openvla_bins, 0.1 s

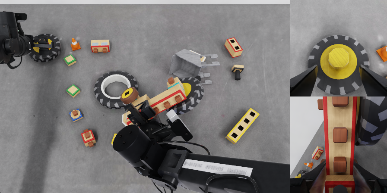R 12 30 664, 1 -61 79, 56 66 50, 31. L -362 -175 856, 3 -25 97, 100 6 -2, 60. Camera 716, 1 -51 -86

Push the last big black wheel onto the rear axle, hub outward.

128 128 128 128 128 128 0 128 128 130 128 128 128 174
